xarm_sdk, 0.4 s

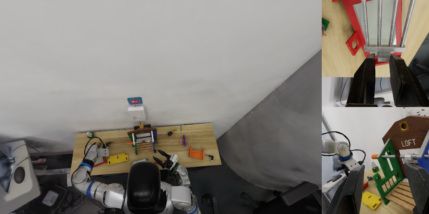R 203 -37 206, 57 80 18, 80 -49 -35, 44. L 206 361 76, -11 28 -95, -99 -12 8, 14. Camera 30 -40 1205, 43 -2 -90, -1 -100 2
right.set_servo_cartesian([202.7, -36.8, 205.8, -63.1, -66.9, -60.2])
right.set_gripper_position(459)
left.set_servo_cartesian([205.6, 361.4, 75.7, 175.5, 16.8, -84.7])
left.set_gripper_position(142)

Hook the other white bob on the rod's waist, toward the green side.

right.set_servo_cartesian([207.2, -47.5, 210.4, 105.7, -73.7, -223.5])
right.set_gripper_position(471)
left.set_servo_cartesian([191.2, 252.1, 93.7, 171.9, 3.3, -121.9])
left.set_gripper_position(0)
